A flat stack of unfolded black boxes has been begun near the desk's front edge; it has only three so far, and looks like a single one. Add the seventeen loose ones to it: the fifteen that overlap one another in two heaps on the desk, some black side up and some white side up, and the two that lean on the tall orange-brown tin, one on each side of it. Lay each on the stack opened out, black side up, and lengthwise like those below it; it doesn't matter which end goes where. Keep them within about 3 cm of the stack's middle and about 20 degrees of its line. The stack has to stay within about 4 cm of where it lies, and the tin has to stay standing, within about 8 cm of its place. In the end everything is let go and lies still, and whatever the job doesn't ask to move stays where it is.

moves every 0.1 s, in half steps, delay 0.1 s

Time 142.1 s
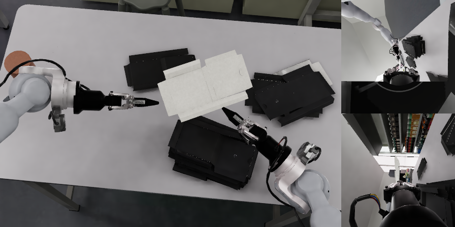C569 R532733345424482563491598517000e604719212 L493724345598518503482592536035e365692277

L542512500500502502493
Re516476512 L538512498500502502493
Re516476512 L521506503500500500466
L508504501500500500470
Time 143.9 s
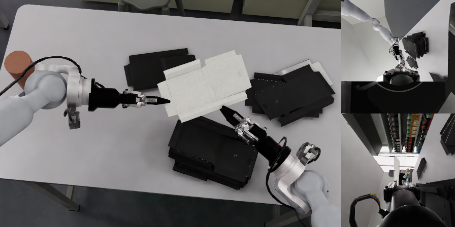C569 R532734345424482563491598516025e606715213 L500726345598518502483592536000e369690282

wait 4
R513508480
R528518457
R531510451
R526492456 Le499478506
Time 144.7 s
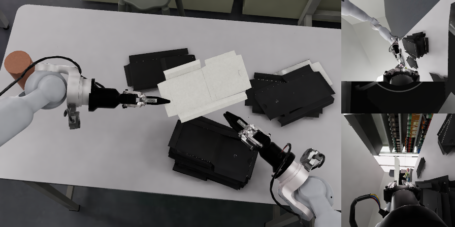C569 R535735340424482563490598517025e608713210 L500726345598518502483592536000e369689282

R532474499495508495500e528448486 L500488500488496500500e495470505
R540478537488518490500e525450494 L498476500476492502500
R547488546490520489500 L498480498474492500500
R552502537491518491500 L497490496477492497500
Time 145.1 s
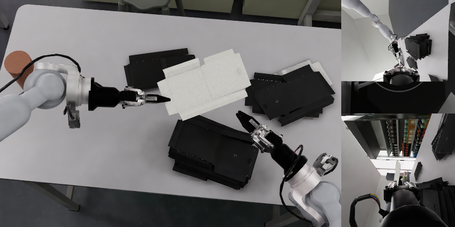C569 R542732342430489570496599512025e613704207 L501723346598518504482595525000e368686283

R560514537489516492500 L498498498477490497500
R542506526495510493500 L498500498484494498500e496476501
R546514521495512495500 L498500498484494498500e496474503
R556530522491516493500 L498496500480492499500
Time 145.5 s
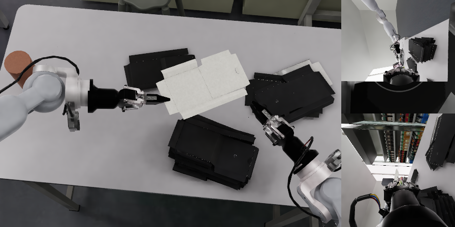C569 R552733348436497577502600506025e614702207 L500722345598517506483598510000e367684282

R568536524489518492500 L498498498477490497500
R544524514493510495500 L496498499486494498500
R544526508493512495500 L496500499486494498500
R555538504491516495500 L496498501479492497500
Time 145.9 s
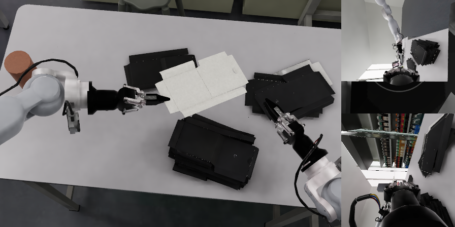C569 R563739352445504584507600499025e614700206 L500721345598516510484599495000e366682281

R563548503487516494500 L496498499477490495500
R543534502491510495500 L498498500485494496500
R544530495491512497500 L498500498485494496500
R553542488489516496500 L498500500479492495500e495488497
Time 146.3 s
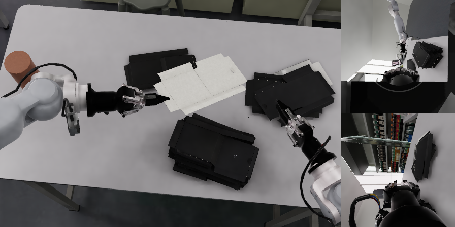C569 R572745352453511587509599493025e615699205 L500720345598515512488598483000e365681280

R560550483487518494500e501494478 L495502497475490496500e493488495
R536532486491510497500e497502482 L496502499486494498500
R531534479491512497500 L496498499485494496500
R538546472488516498500 L496496501479492493500
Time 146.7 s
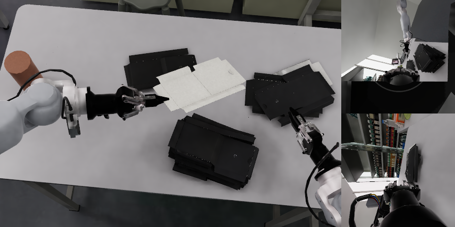C569 R581752350462518591511598485025e615697202 L500720345598513515492595469000e364680280

R541558462485518496500 L496500499475492494500
R522536474490512498500 L496504499486496498500
R505546481492506499500 L496502499481494495500
R506562485494508499500e484540488 L494498499470490490500
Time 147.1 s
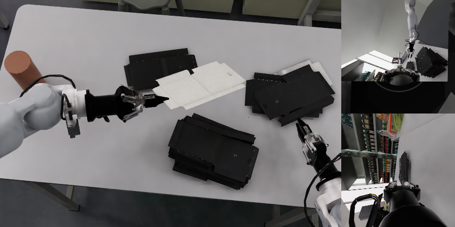C569 R588760345472525593511597477025e616695199 L500719345598511517497590456000e363680279

R506558485494506499500e484540486 L493502497477492495500
R504528489 L495504497477494493500
R506502499 L496496499468490489500e492512487
L493500497462490488500e489514483
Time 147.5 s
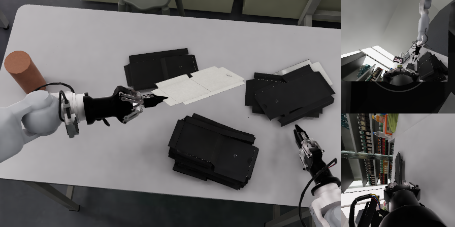C569 R588768343475528593510596474025e614699198 L499718345597508521507578437000e362681277

L493496495462492488500
L493496497464492487500
Re495512491 L493496497464492487500
Re493514491 L495500495462494490500
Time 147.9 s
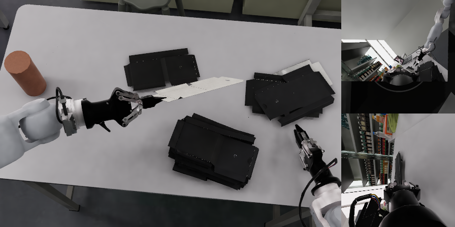C569 R588768343475528593510596474025e614700198 L498716344597505525517560422000e361682275

L495500495462494490500
L493500497462496490500e492514485
L493502495460496490500e491516483
L494496499460494488500
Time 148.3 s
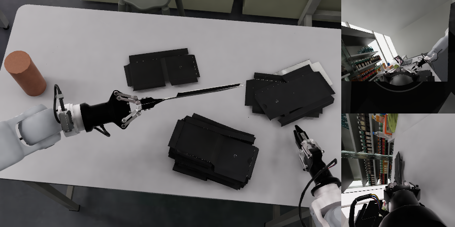C569 R588768343475528593510596473025e613701197 L497716344596504526523535409000e359683273

L495494497462496488500
L495496495462498490500
Re493514491 L493496497462498491500
Re493514491 L493496497460498492500
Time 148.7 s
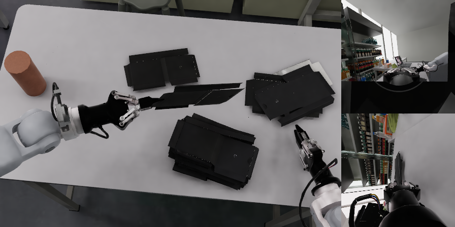C569 R588768343475528593511596474025e613701196 L496714343596504527527502404000e358684271

L495496497460500492500
L495496495462500491500
L495494497463500493500
L493498497461500494500
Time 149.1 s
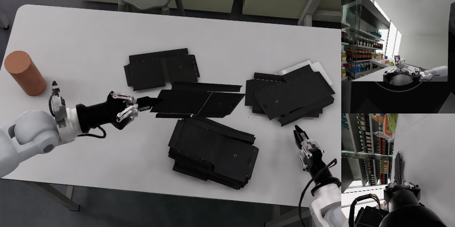C569 R588768343475528593510596473025e612703196 L496714342596506526527473407000e357684269

L493498497461500494500e494506489
L495506497461500496500e494508489
L495508497461500494500
Re493512493 L495514495461502494500
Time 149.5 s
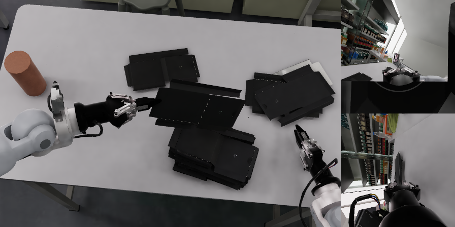C569 R588768343475528593510596474025e612703195 L495714342597508524525450417000e356684268

Re493512493 L493520497459502496500
L492524499459500496500
L494524499461500496500
L494528499461500498500
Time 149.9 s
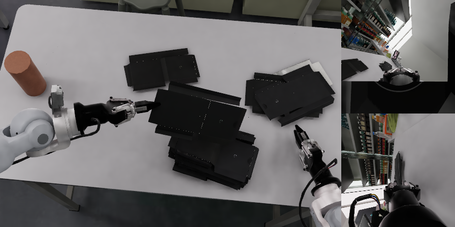C569 R588768343475528593510596473025e612704195 L494717341597510520521425437000e356685268

L496530499459500498500
L498532498459502496500
L497534496459502496500e507516503
L496534499459502498500e505516503
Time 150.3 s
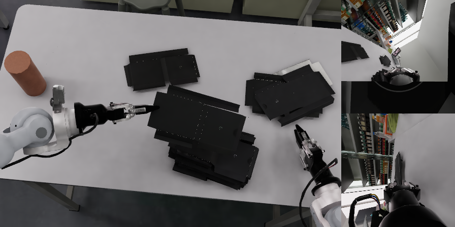C569 R588768343475528593510596474025e612704195 L494723340598512516517410461000e357686269

L498530498459500496500
L498530502461500496500
Re495510495 L498536498459502496500
Re493510493 L498540498474500500500
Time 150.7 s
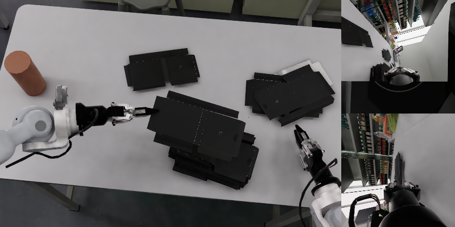C569 R588768343475528593511596474025e611704194 L493727340599512511513402488000e358688270

L498538498488500502500
L499532496494500501500
L500526498494500501500
L500524498e506494511
